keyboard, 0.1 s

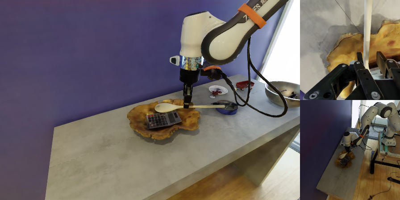R 146 369 529, 1 100 -1, -19 0 -98, 30. Camera 442, -2 54 84, 100 4 0

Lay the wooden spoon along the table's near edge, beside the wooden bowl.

> f1 x1
